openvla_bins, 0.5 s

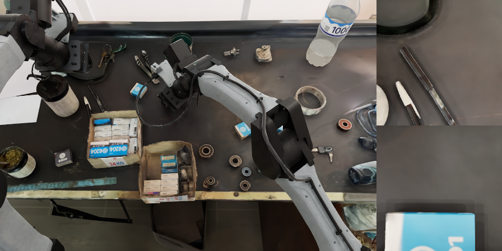R -51 -88 846, -37 16 92, 64 -67 37, 63. L -284 -156 680, 3 -3 100, 100 1 -3, 66. Camera 708, -3 -49 -87

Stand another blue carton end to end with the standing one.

128 128 128 128 128 128 165 128 128 128 128 128 128 173
